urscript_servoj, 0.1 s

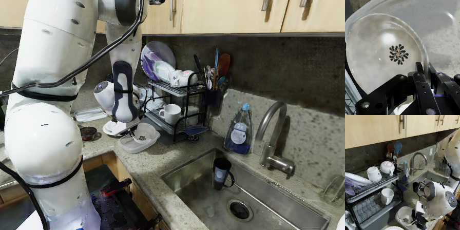R joints -1 21 37 -141 -111 160 63, 378 330 222, 44 15 -88, -87 31 -38, 7. Camera -11 -401 705, 63 66 -41, 74 -68 3
servoj([-0.0163, 0.3714, 0.6422, -2.4525, -1.9311, 2.7990, 1.0959])
rq_move(234)

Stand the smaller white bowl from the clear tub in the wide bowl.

servoj([-0.0185, 0.3634, 0.6434, -2.4571, -1.9258, 2.8037, 1.0926])
rq_move(255)
